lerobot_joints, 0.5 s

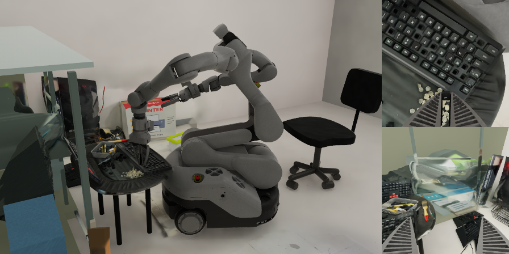R joints -128 4 9 -163 4 -16 7, 336 -263 213, 93 0 -36, 1 -100 2, 119. L joints -55 60 133 -117 -7 23 -57, 426 250 53, 0 0 -100, -87 49 0, 13. Base. Camera 249 1891 837, -4 -94 -34, -100 4 0
{"right_j1.pos": -128.3, "right_j2.pos": 3.6, "right_j3.pos": 8.9, "right_j4.pos": -163.2, "right_j5.pos": 4.5, "right_j6.pos": -15.8, "right_j7.pos": 6.6, "right_grip.pos": 99, "left_j1.pos": -55.0, "left_j2.pos": 60.0, "left_j3.pos": 132.8, "left_j4.pos": -117.0, "left_j5.pos": -7.0, "left_j6.pos": 23.3, "left_j7.pos": -57.2, "left_grip.pos": 11, "forward.pos": 0.0, "left.pos": 0.0, "turn_left.pos": 0.0}

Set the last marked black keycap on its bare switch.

{"right_j1.pos": -128.3, "right_j2.pos": 3.6, "right_j3.pos": 8.9, "right_j4.pos": -163.2, "right_j5.pos": 4.5, "right_j6.pos": -15.8, "right_j7.pos": 6.6, "right_grip.pos": 99, "left_j1.pos": -58.3, "left_j2.pos": 62.1, "left_j3.pos": 137.6, "left_j4.pos": -122.2, "left_j5.pos": 2.7, "left_j6.pos": 11.6, "left_j7.pos": -58.4, "left_grip.pos": 8, "forward.pos": -0.2, "left.pos": 0.2, "turn_left.pos": 0.0}
